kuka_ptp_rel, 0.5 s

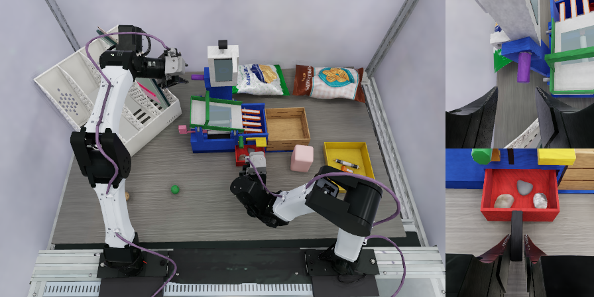R joints 61 104 34 34 54 30, 286 -55 43, 93 2 -36, 2 -100 1, 14. L joints -5 123 126 -55 57 81, 515 147 268, 27 -86 -42, -87 -3 -50, 44. Camera -140 21 964, 49 2 -87, -1 -100 -2

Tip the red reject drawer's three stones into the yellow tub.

R: PTP_REL {A1 12.25, A2 -5.43, A3 0.13, A4 -20.14, A5 8.55, A6 18.06}
R: GRIP(0.0)
L: PTP_REL {A1 -0.02, A2 -0.42, A3 -0.36, A4 0.50, A5 -0.10, A6 -0.12}
L: GRIP(45.6)
